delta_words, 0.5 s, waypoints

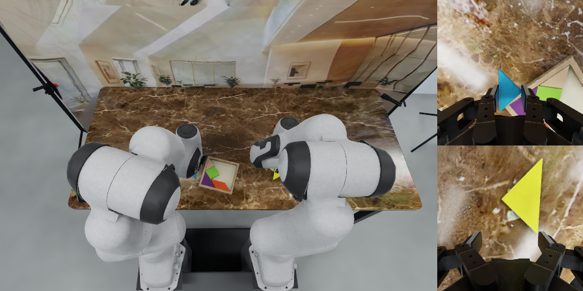R 256 1073 498, 0 100 0, 48 0 -87, 77. L -96 1067 461, 0 100 0, 79 0 61, 30. Camera 1144, 1 88 48, 100 -1 0

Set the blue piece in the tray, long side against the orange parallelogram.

R right 32 down 9 away 4 tipaway 0 L right 67 down 11 near 4 ccw 14 close 30
